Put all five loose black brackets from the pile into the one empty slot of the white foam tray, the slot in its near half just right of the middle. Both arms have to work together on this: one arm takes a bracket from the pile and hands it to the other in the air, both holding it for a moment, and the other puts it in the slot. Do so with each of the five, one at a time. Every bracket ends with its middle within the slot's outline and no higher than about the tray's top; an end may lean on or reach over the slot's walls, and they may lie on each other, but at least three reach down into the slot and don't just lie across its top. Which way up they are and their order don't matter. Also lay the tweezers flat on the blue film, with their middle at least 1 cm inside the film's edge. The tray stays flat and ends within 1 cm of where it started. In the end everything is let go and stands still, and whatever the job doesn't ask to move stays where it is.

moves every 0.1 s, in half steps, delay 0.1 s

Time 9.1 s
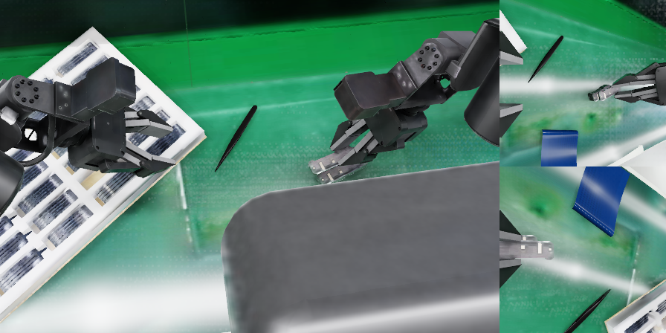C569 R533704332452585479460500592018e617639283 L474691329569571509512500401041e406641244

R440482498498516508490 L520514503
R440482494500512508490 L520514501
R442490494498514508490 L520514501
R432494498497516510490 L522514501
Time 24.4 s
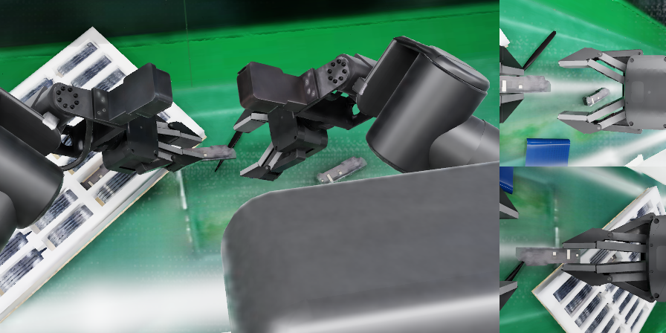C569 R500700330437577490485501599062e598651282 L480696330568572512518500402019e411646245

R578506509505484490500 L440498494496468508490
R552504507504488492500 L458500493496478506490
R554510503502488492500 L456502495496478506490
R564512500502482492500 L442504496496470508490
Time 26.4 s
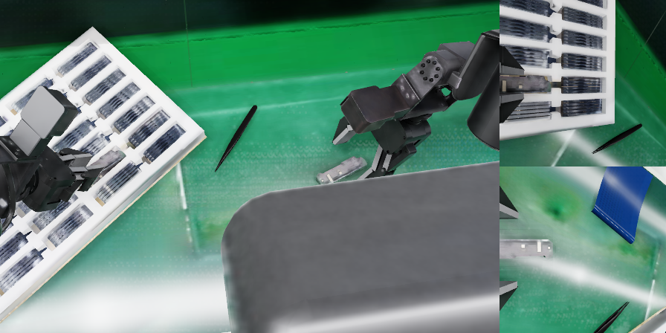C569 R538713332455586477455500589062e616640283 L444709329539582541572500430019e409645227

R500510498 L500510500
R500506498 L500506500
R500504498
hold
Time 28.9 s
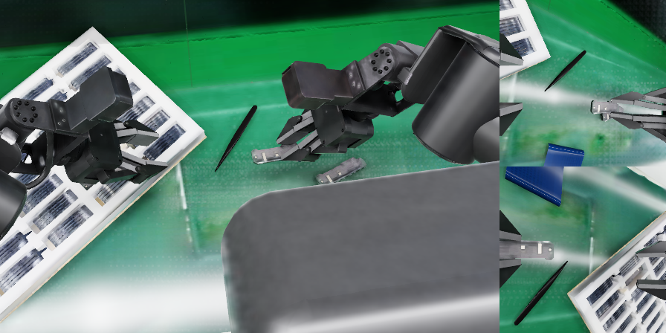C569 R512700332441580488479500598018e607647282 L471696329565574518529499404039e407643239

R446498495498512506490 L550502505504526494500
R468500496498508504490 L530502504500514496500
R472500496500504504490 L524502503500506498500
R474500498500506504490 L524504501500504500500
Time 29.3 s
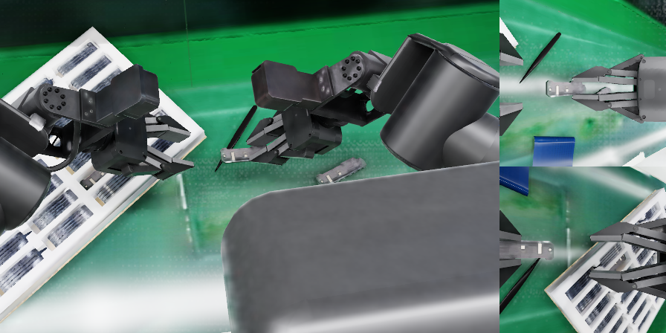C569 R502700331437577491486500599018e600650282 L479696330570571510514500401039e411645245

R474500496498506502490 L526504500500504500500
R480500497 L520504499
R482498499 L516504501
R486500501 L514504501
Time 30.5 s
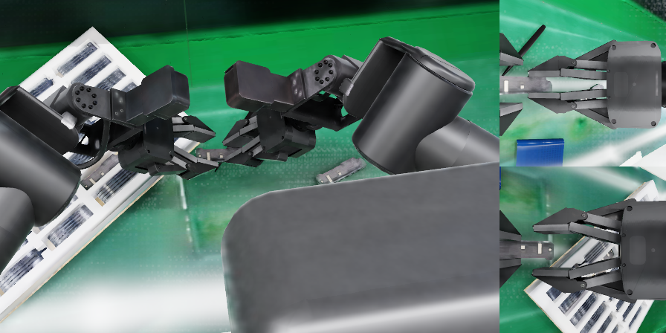C569 R494700330436576492489501599018e594652283 L487698330570571509512500401039e414648248

hold
L502502500500502500461
L502502500500502500461
L502500500500502500472
L502498500500502500482
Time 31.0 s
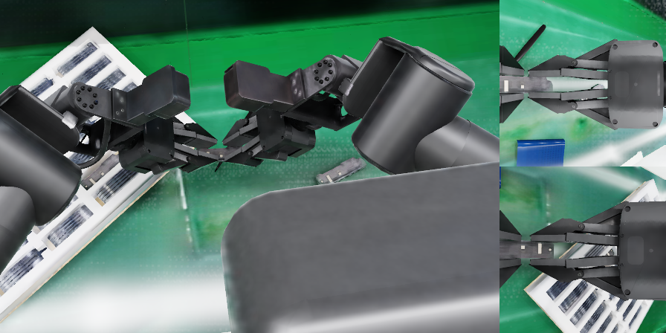C569 R494700330436577492489501599018e594652283 L487698330570571508512500401019e414648248

L502498500500502500482
L502500498500502498482
hold
hold
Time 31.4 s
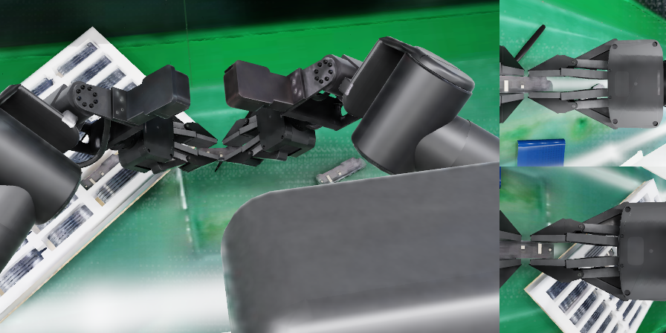C569 R494700330436577492489501599018e594652283 L487698331570571508511500401019e414648249

hold
hold
R498500498500500500540
R498500498500500500540
R500500500500500500538
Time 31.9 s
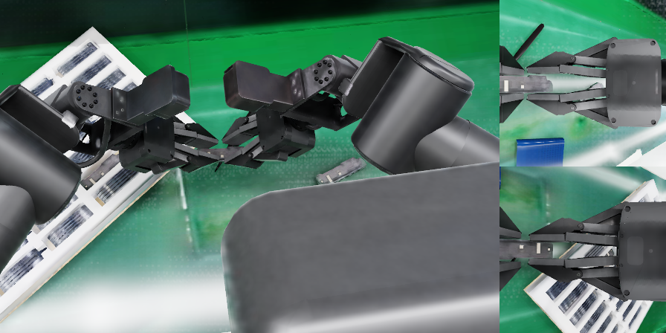C569 R494700330436577492489501599034e594652283 L487698330570571507511500401019e415648249

R502500502500500500518
R502500500500500500506
hold
hold
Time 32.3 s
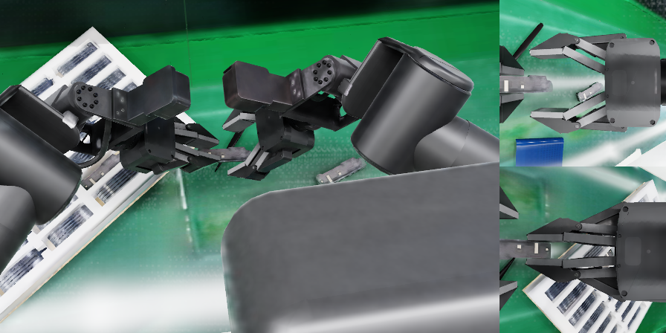C569 R494700330436576492489501599061e594652283 L488698330571570507511500401019e414648248

hold
R512500503 L484496501
R524500503 L472492498
R548502505502494498500 L454490497500488502490
R564504504502490496500 L444490497498478504490
R576508507502486492500 L440494496498472506490
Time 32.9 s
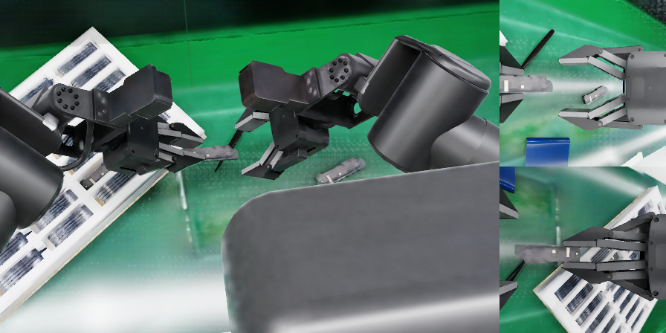C569 R501700331437577491486500599062e599651282 L481696330569571511516500401019e411646245

R574508503503482490500 L442496496498470506490
R554506505502488492500 L460498494498478502490
R552510505502486492500 L454500495498476502490
R562512502503482490500 L442504496498468504490
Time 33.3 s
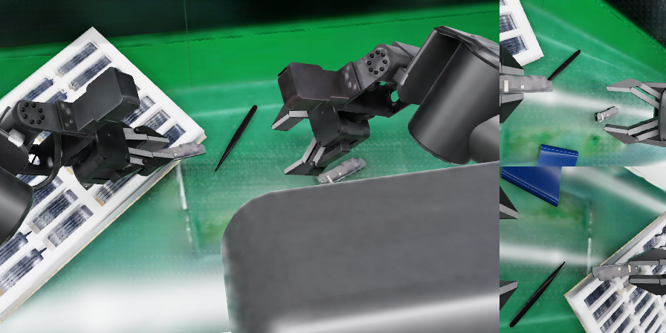C569 R513701331442580485475500597062e608646283 L470696329564573523535499406019e408643237

R572518506505484490500 L432506496498464506490
R566520504505484490500 L434508494498464506490
R560524502503484490500 L434514494498466506490
R554524503502486492500 L436516494498466504490
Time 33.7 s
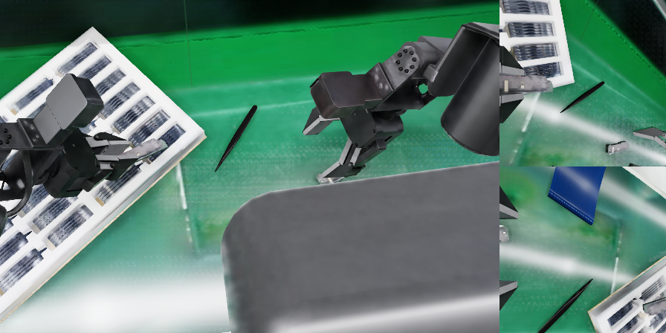C569 R526704331449584480463499593062e614642283 L457698329553576537557500418019e407642229

R544526503502488494500 L444522495498470504490
R536526500500490494500 L452522495498478502490
R522518499500494496500 L472516496498488500490
R516518503 L480518499
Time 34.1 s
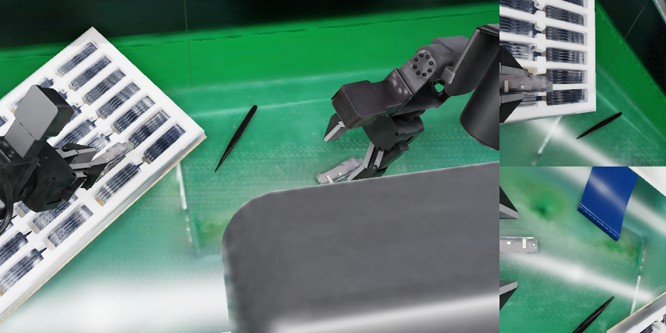C569 R534709331454586477455500589062e616640283 L446702328544578544571500429019e408643223

R514518503 L484522501
R514520501 L484524499
R510518499 L494520498
R506516498 L500518498
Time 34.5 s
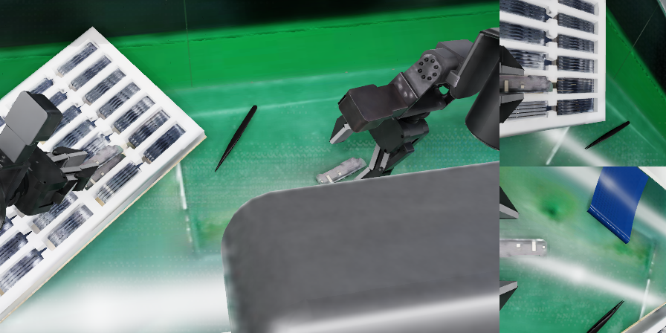C569 R537712331455586477455500589062e616640283 L443705329543578545572500431019e409643222

R504514500 L502516498
R502512498 L502514500
R500512498 L502514502
R498514498 L502514502
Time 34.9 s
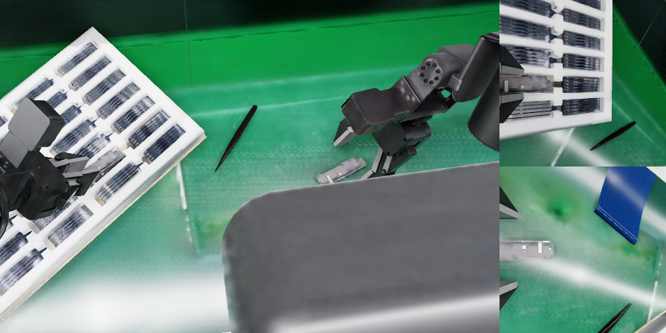C569 R538715332455586477455500589062e616640282 L443709328544578545572500430019e409644222

R498510500 L502508502
R496504498
R496502498
R496502500
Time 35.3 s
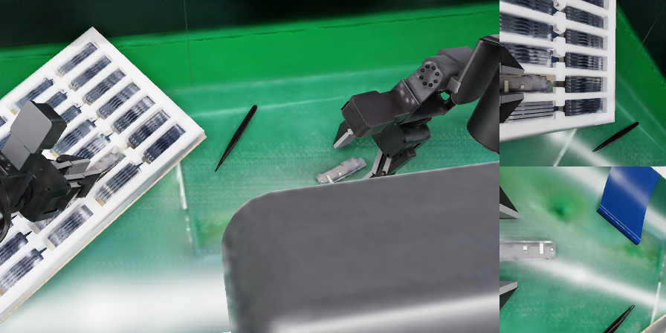C569 R538716331455586477455500589062e616640282 L443710328544578545572500430019e410644223

hold
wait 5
R500500500500500500460 L500500500500500500522
R500498502500500500460 L500500500500500500522
R500498502500500500460 L500500500500500500518
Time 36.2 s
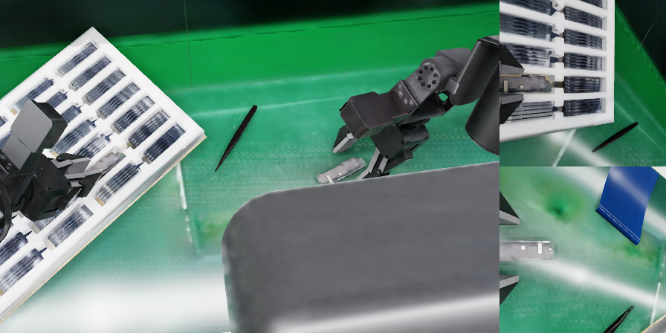C569 R538716331455586477455500589041e615641282 L443710328544578545572500430027e410644223

R500500500500500500469 L500500500500500500506
R500500500500500500481 L504488500
R500500500500500500483 L506476500
R498486500500500500483 L518462501502510500500
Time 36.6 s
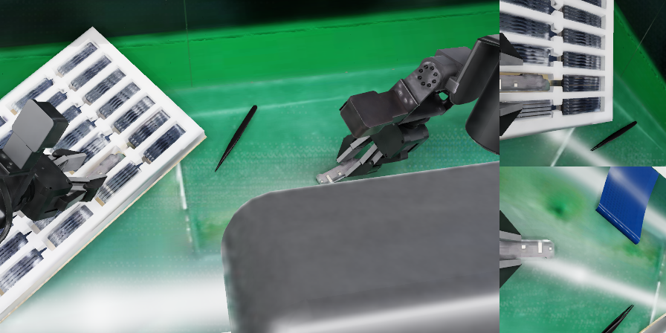C569 R538716332455586477455500589018e615640283 L444709328544578545572500430039e409644223

R496472500500500500483 L530456502502518498500
R482454501500506502490 L544460503502524496500
R468442502498514506490 L550468501502528496500
R470456500498510506490 L536480500500522498500
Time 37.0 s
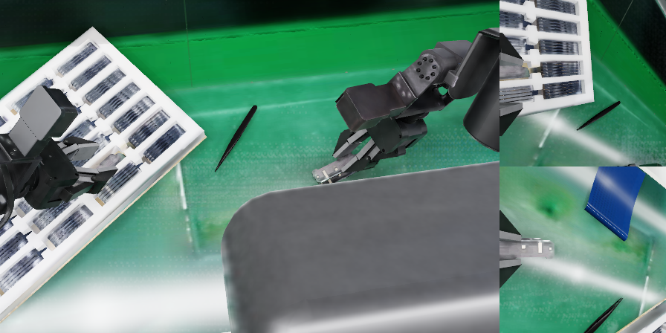C569 R534710331453586478458500591018e616640283 L451701329551577540562499421039e407642226

R460470500500512506490 L536484502500522498500
R442474498498516508490 L546484503502526496500
R442476494498512508490 L540488502502522496500
R444484499498514508490 L544492503502522498500
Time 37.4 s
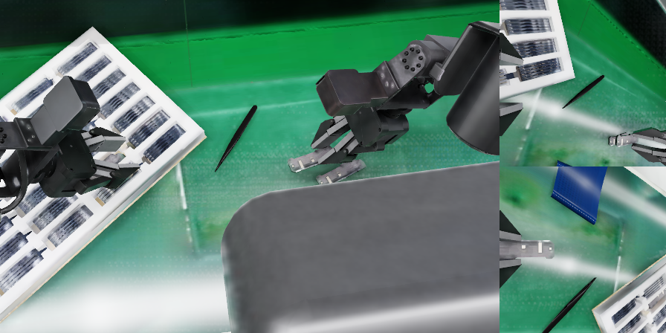C569 R525703331448583482467500594018e614642282 L459698329559575531548499412039e406641231

R434486500498518508490 L554492503502528496500
R450490495498510506490 L542492503500520496500
R452492495500510506490 L540496502500520498500
R446498501498516506490 L552498501502528496500
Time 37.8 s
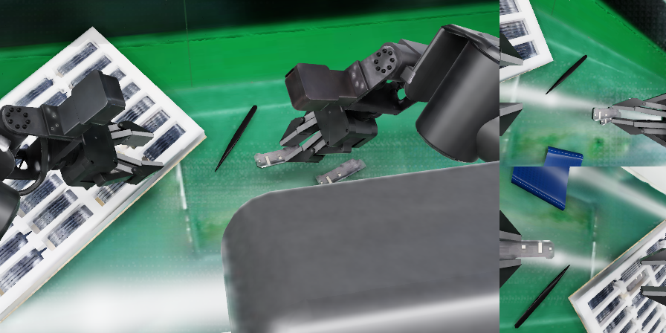C569 R514701331442580486476500597018e608646282 L468696329564573522533499406039e407642237

R436494494498514508490 L558498504502530494500
R448496497498512508490 L548500505500526496500
R470498498498508504490 L530500504500516498500
R476500497498506502490 L524502503500506500500
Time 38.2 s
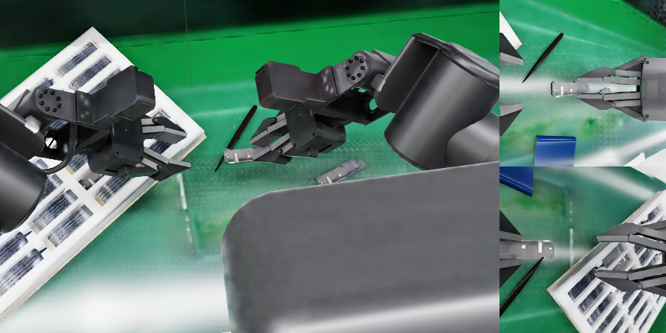C569 R504700331438578490485500599018e601650282 L478696329570571510515500401039e410645244

R474500498500506502490 L524504501
R474500496500506504490 L526504500500502500500
R480500497 L520502501
R486500499 L516502501
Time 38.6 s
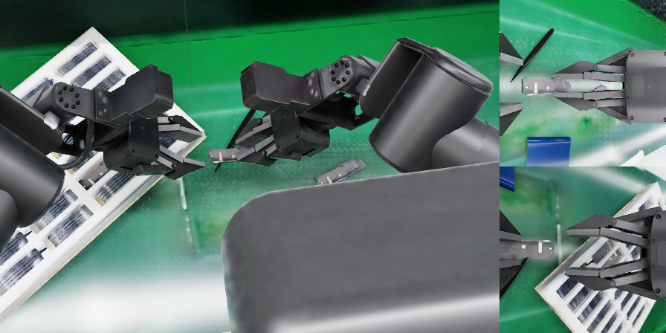C569 R498700331436576493488500599018e598652281 L483697330570571509513500401039e412646247

R486500501 L514502501
R488500501 L512502501
R488500499 L512504501
R488498499 L514504501
